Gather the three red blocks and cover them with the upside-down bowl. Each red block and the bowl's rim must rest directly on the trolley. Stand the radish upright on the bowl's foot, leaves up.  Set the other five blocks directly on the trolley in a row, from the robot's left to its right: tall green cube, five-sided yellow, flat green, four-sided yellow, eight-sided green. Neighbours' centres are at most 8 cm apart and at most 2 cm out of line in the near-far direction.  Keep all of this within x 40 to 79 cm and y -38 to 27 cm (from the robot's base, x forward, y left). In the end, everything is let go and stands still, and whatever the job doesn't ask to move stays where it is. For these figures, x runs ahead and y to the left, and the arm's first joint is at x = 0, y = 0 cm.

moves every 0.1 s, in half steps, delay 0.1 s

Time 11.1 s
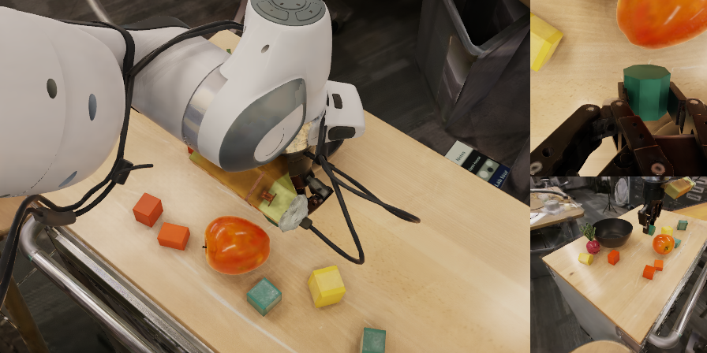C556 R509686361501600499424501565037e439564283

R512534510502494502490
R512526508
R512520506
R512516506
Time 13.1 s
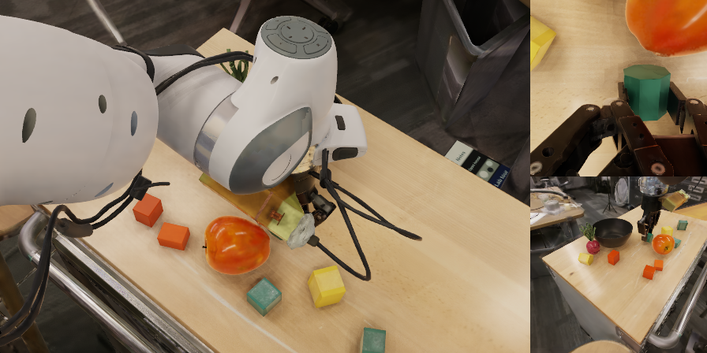C556 R510695361500600500422500563041e443567286

R500496502500500500506
R502456498
R504416492
R512404474500514500517
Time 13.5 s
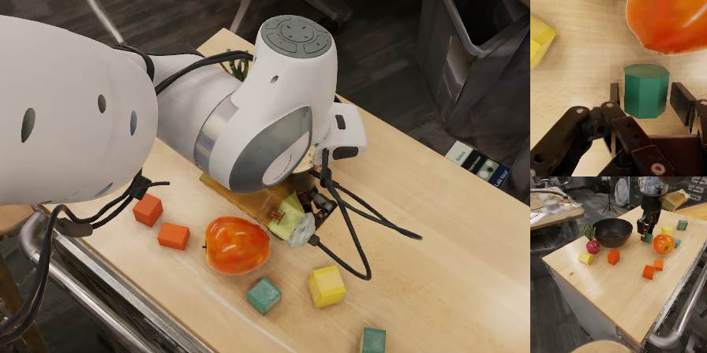C556 R511694362501600501422500563050e442566286

R516408454498528502517
R516436438498540504513
R516466430498548506500
R512492428498552508500
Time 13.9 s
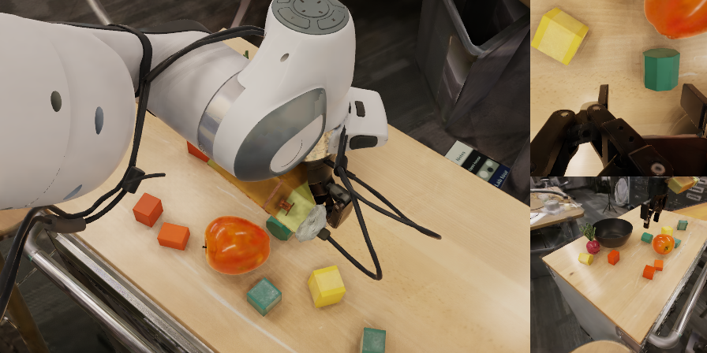C556 R516683357503600501429502571067e439563281

R510506428498554508500
R506508434500552508500
R504504442500548506500
R502500454502540504500
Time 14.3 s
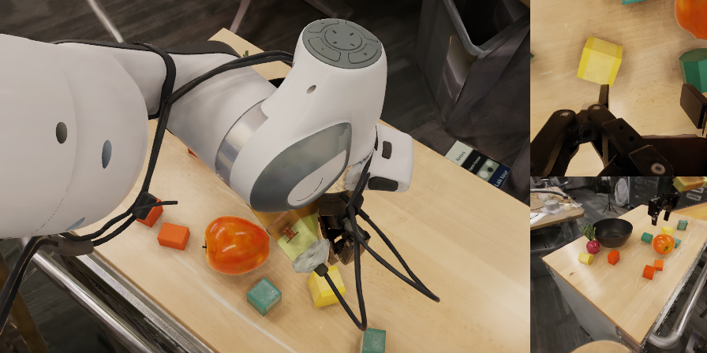C556 R521684346502600499447501585067e439563279

R494494472502530504500
R492494480502526502500
R492494482502524502500
R494494482502522502500
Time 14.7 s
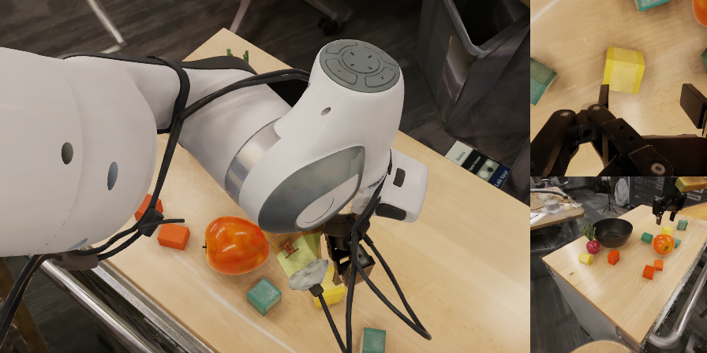C556 R523685341501600499459501591067e439563278

R496496482502520502500
R496496482504520502500
R496496482504520502500
R494496484504520502500
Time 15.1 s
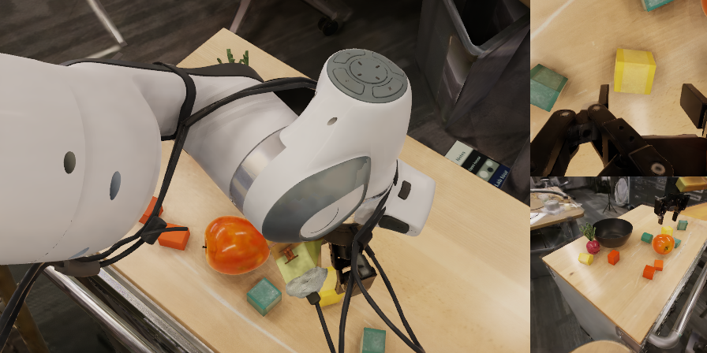C556 R524685338500600499465501594067e439563278

R492494490502516500500
R488492496502512500500
R486492500502510500500
R486492500502508502500
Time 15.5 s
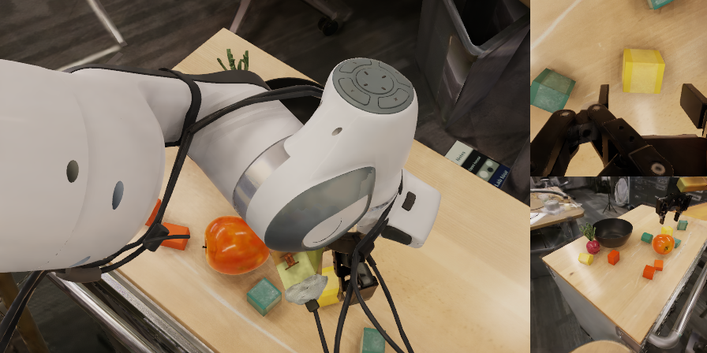C556 R525686336500600499470501595067e439563277

R486492500502508502500
R486492502502506502500
R486492502502506502500
R488494502
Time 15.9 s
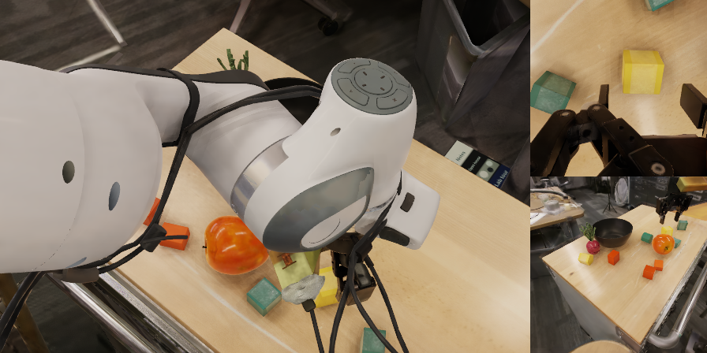C556 R524685336500600499471501596067e439562277

R492496502
R494498502
R496500502
R498502502
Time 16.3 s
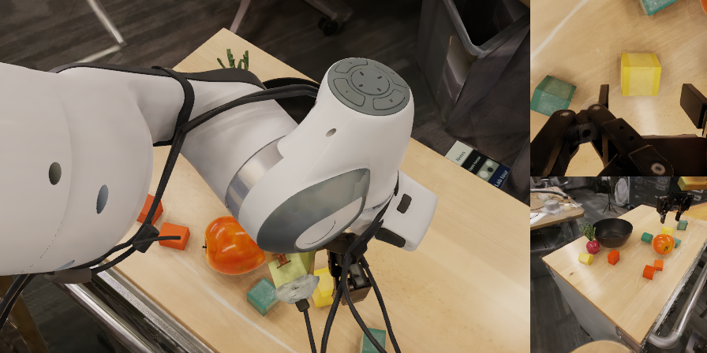C556 R523684336500600500473500596067e438562276

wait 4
R500524500
R500548502
R500560502
R506566504
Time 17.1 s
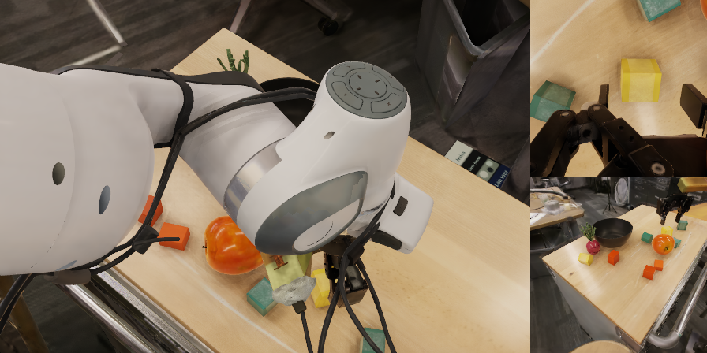C556 R522686336499600500473500596067e438562276

R510556506
R512546508
R514532508
R514522506502502494500
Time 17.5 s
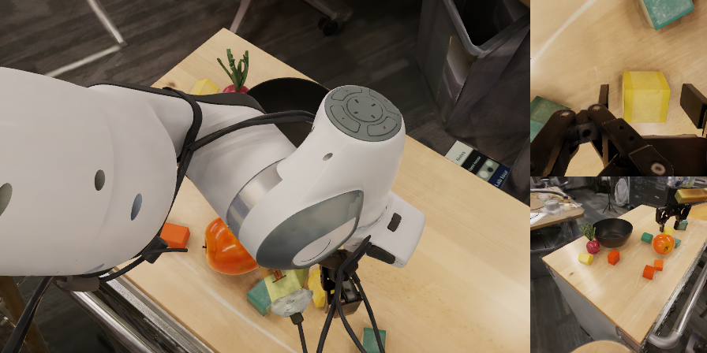C556 R521694336498600499473500596067e442564279

R512516506502502494460
R512512506502500494460
R512508504502500496460
R512508504502500496460
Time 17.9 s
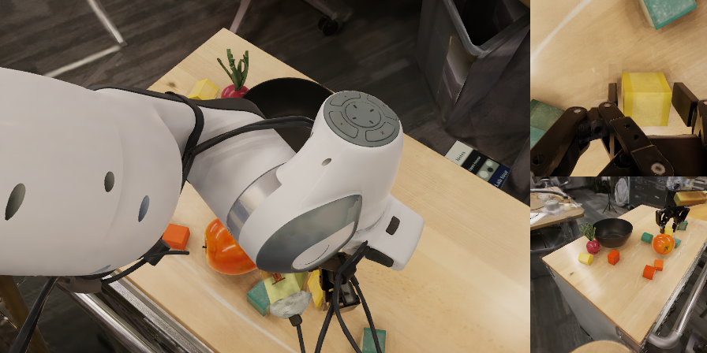C556 R521695336498600499474500596049e442564279

R512506504502500496460
R512506504502500496461
R510464506502500496461
R506422508500500498461
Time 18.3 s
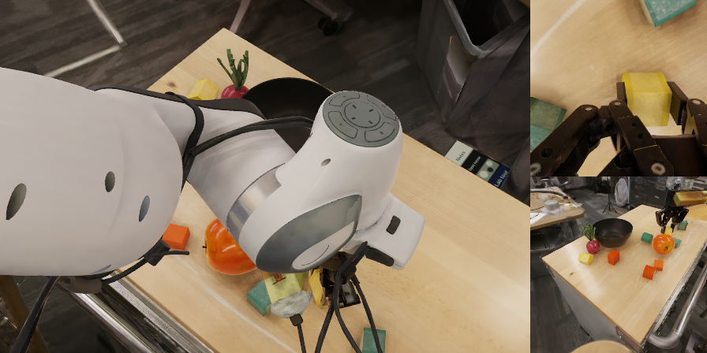C556 R522695337499600500474500596040e442564279

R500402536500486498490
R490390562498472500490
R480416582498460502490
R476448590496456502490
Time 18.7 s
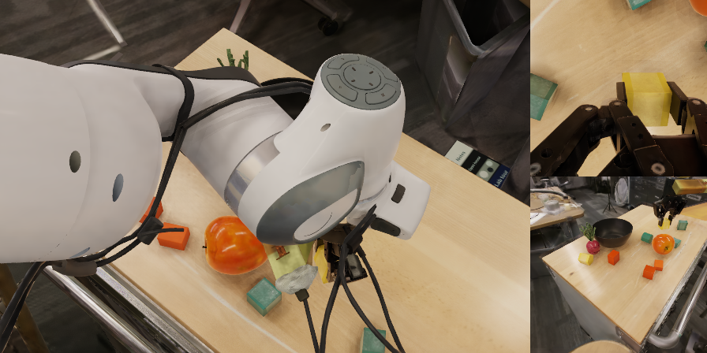C556 R523685343501600502468499595039e439563278

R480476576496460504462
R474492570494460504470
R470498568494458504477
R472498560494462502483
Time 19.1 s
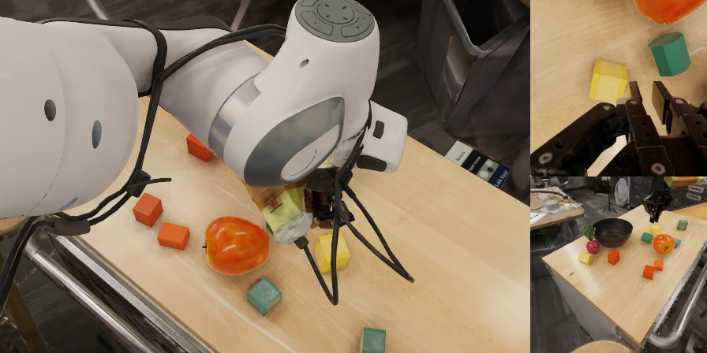C556 R518680356501600503452498588013e438563281

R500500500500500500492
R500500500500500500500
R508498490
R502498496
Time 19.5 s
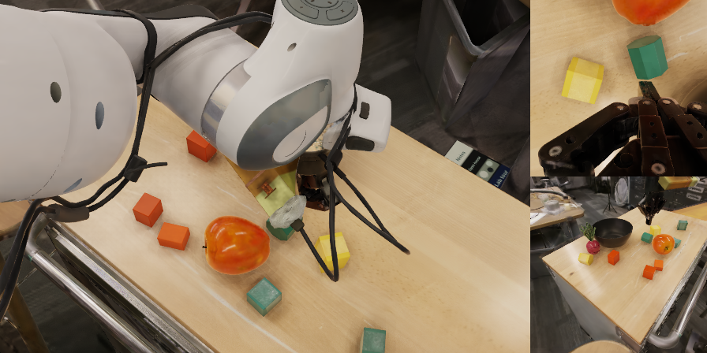C556 R515681360501600503447498585000e439564282

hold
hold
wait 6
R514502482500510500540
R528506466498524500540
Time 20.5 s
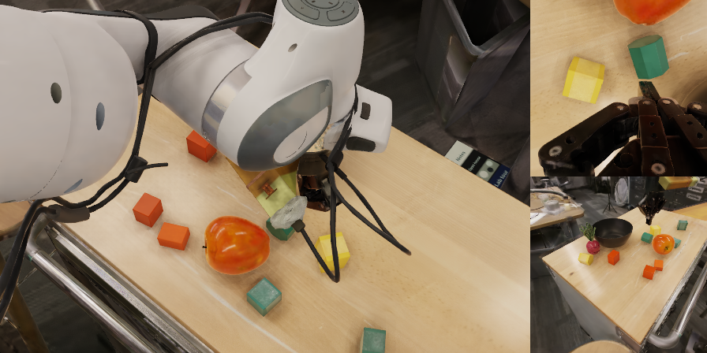C556 R515681360501600503447498585002e439564282

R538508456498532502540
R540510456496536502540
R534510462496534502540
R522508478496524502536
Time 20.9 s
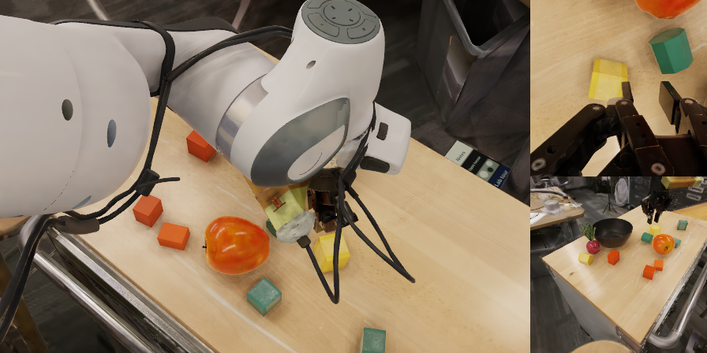C556 R519682355501600503456498590031e440564281

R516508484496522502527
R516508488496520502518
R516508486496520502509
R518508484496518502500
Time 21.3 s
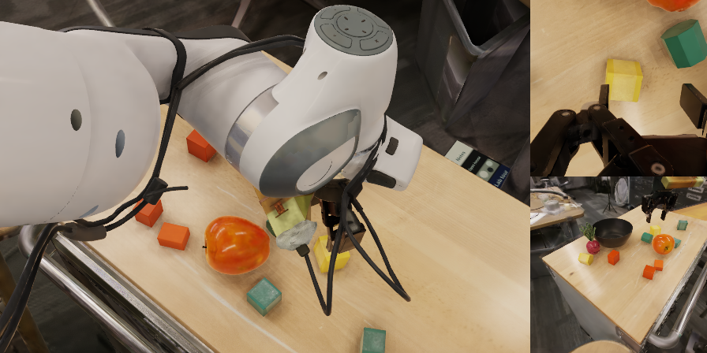C556 R522682352501600502466499594066e440564281

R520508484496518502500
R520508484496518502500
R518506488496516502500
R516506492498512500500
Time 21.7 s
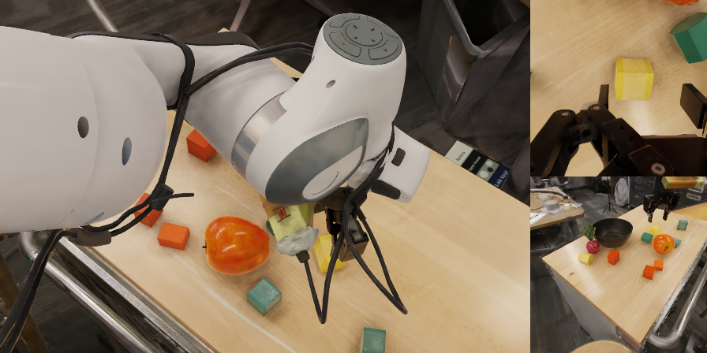C556 R524683350501600501471499596067e441564281

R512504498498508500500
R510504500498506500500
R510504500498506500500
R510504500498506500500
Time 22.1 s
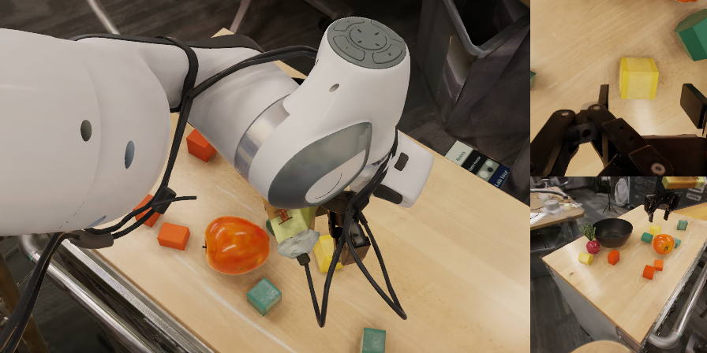C556 R524683348500600501473499596067e441564281

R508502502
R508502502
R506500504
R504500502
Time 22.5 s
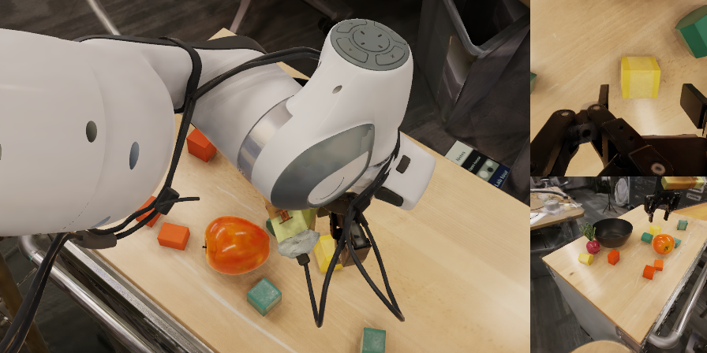C556 R525684348500600501476499597067e442565281

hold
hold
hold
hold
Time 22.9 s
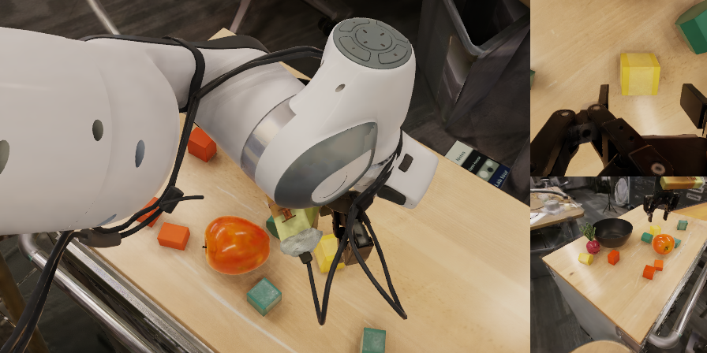C556 R526684349501600501476499597067e442565281

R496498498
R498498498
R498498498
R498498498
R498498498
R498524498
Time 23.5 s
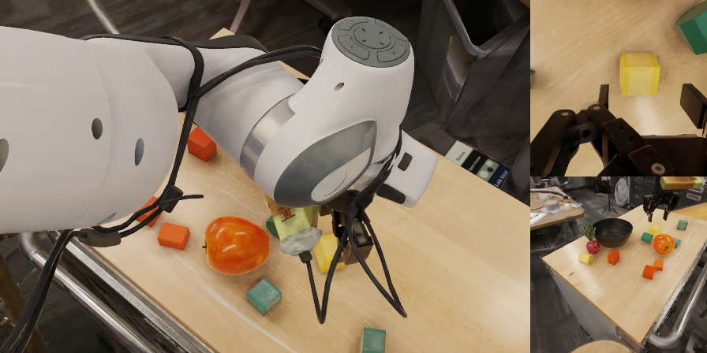C556 R526684349501600500476500597067e442565282

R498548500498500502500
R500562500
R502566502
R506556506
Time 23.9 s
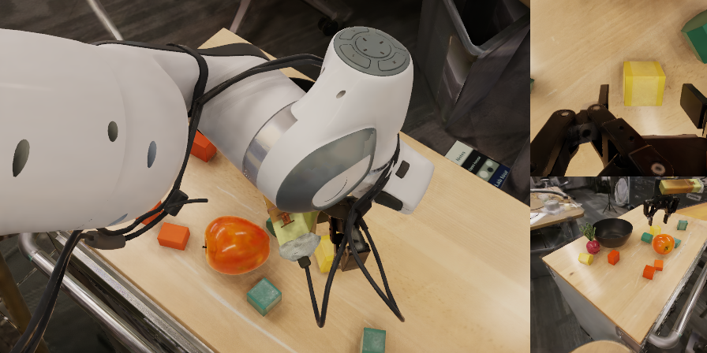C556 R525689348499600498476501597067e444566283

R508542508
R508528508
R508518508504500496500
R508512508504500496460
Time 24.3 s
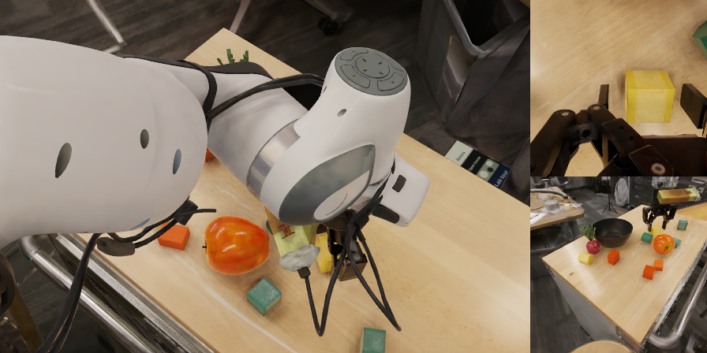C556 R525695348498600498476502597067e447568285

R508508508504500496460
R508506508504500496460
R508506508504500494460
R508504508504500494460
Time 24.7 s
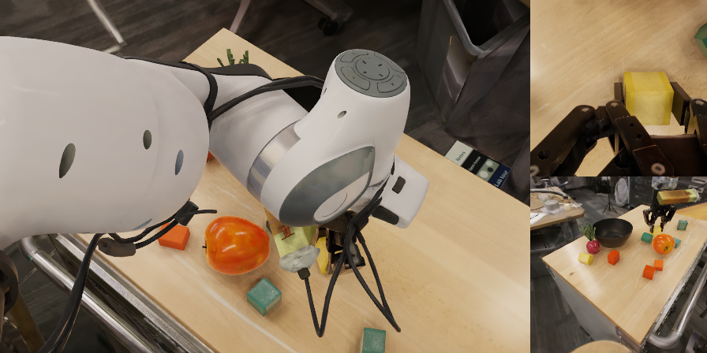C556 R524695348497600498476502597042e447568285

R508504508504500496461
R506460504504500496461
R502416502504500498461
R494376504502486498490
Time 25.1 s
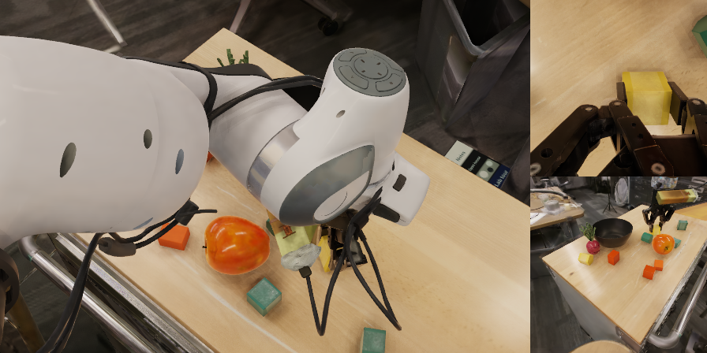C556 R526694349499600499476501597040e446568285

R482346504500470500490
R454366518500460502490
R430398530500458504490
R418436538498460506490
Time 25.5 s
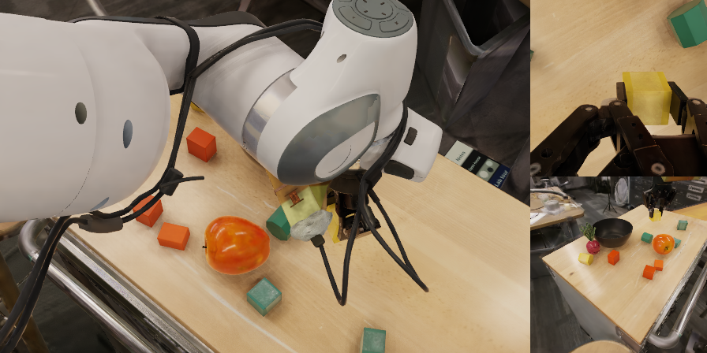C556 R526677352502600500465501594040e441564281

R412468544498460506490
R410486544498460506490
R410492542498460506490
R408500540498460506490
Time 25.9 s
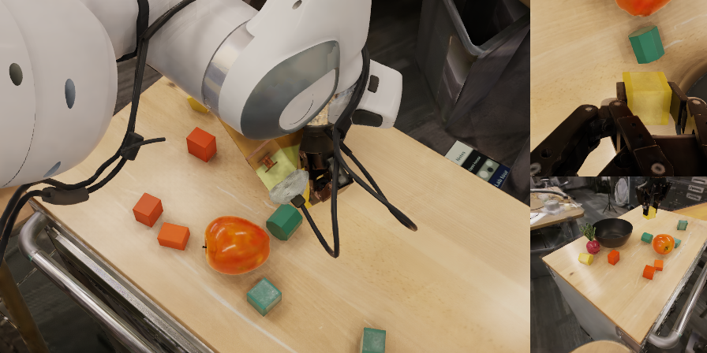C556 R515671361502600501449500586040e436562281

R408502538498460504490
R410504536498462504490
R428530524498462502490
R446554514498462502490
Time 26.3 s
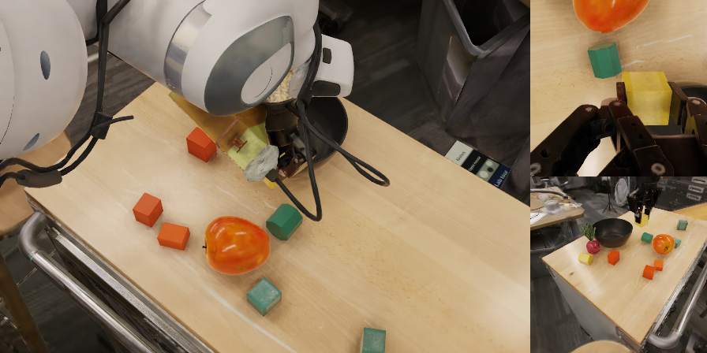C556 R503673370500600500435500576040e434563283

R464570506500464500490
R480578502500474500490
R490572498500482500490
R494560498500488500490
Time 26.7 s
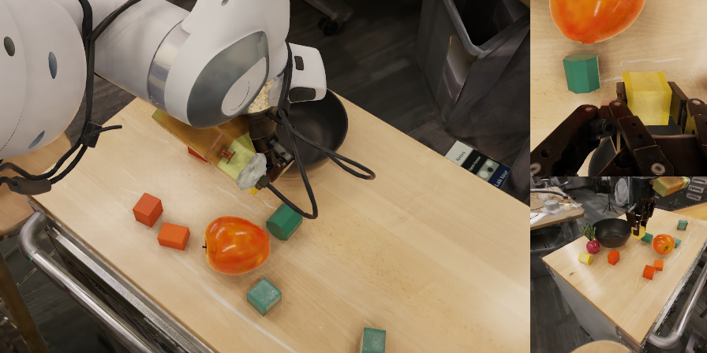C556 R498682372500600499425501566040e435564285

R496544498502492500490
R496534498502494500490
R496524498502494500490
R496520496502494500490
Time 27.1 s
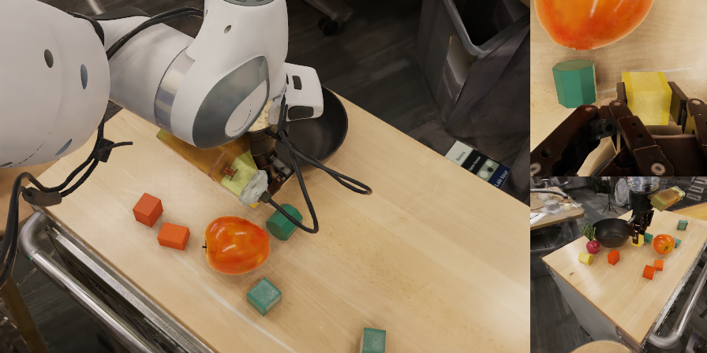C556 R498690372500600499424501565040e438566288

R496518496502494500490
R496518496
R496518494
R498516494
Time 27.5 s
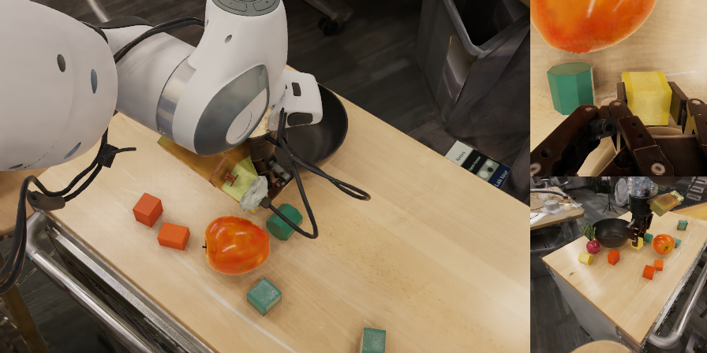C556 R498692372500600499424500565040e439566289

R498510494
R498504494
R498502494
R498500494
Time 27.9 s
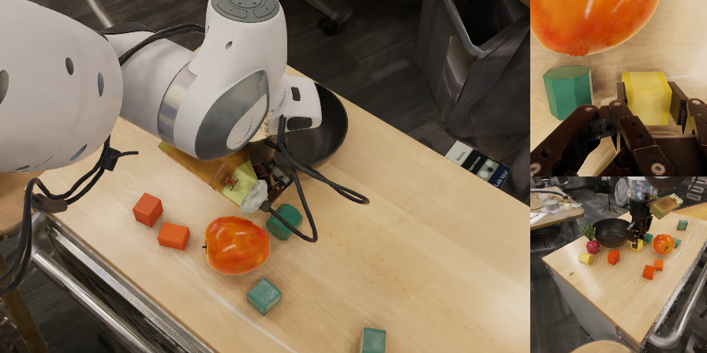C556 R498695372500600499424500564040e440567289

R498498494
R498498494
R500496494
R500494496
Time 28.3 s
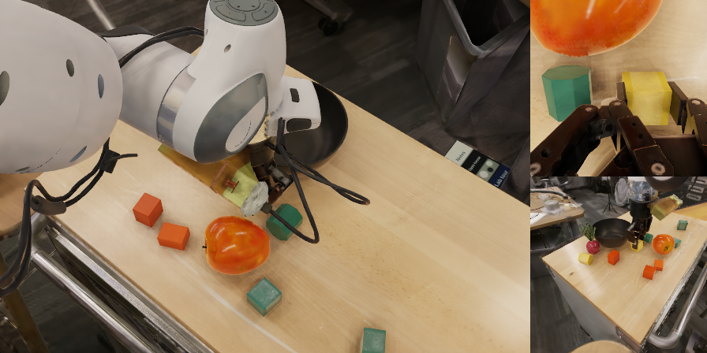C556 R497695372500600499422500563040e440567289

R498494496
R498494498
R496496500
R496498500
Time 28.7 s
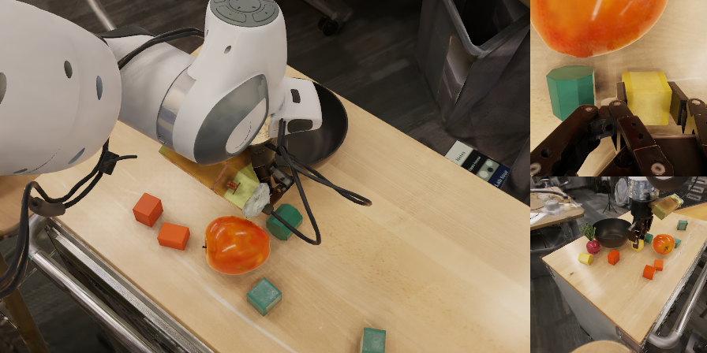C556 R498695371500600500422500563040e440567289

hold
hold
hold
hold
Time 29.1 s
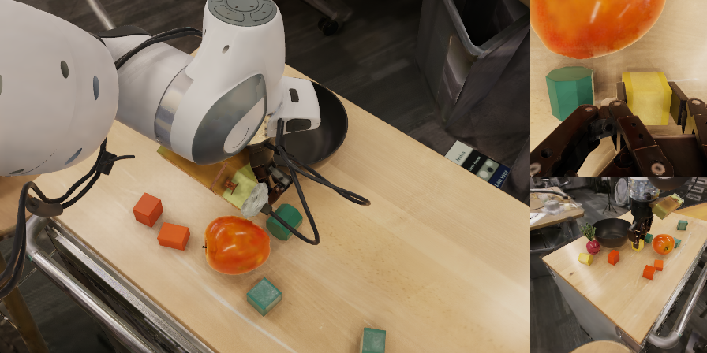C556 R497694371500600500422500563040e439566289

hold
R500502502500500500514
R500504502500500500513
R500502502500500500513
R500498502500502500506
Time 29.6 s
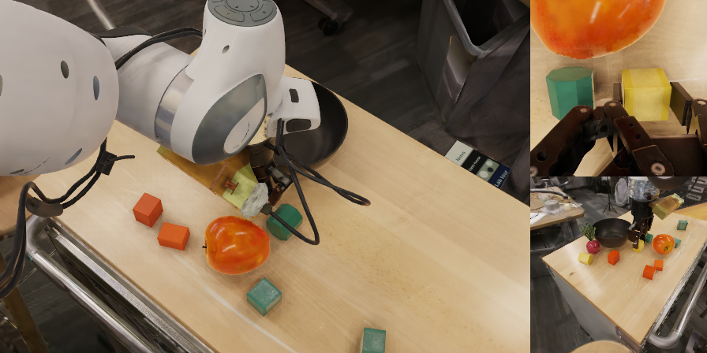C556 R497694371500600500422500563050e439566289

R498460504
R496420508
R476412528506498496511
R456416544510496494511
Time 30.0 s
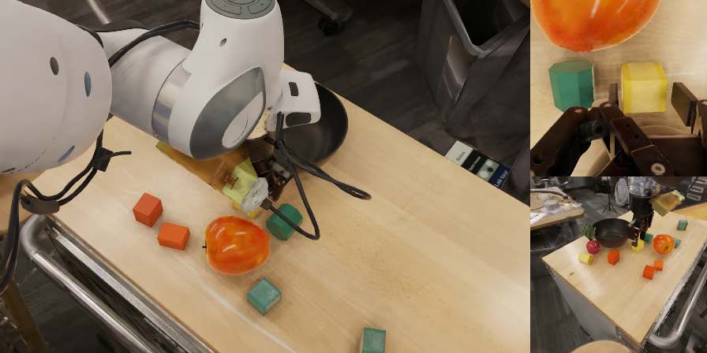C556 R498692372501600500422501563052e438566288

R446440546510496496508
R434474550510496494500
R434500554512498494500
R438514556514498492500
